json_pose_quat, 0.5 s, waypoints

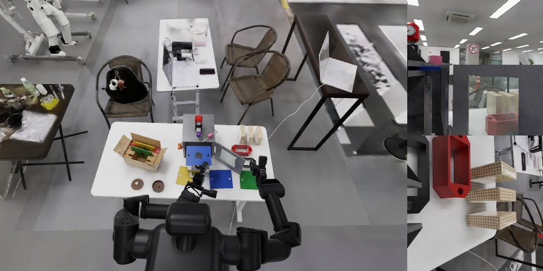R 580 -382 67, 84 1 -55, 0 -100 -1, 44. L 468 -48 214, 95 -32 0, 0 0 -100, 5. Camera -106 -48 1380, 56 2 -83, 6 -100 2
{"right": {"position": [0.580, -0.382, 0.067], "rotation": [0.003, -0.880, 0.000, -0.475], "gripper": 0.044}, "left": {"position": [0.468, -0.048, 0.214], "rotation": [0.411, -0.413, 0.576, -0.574], "gripper": 0.005}}

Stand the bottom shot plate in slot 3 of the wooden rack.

{"right": {"position": [0.595, -0.331, 0.219], "rotation": [0.053, -0.863, -0.034, -0.502], "gripper": 0.045}, "left": {"position": [0.451, 0.085, 0.302], "rotation": [0.253, -0.493, 0.696, -0.456], "gripper": 0.000}}
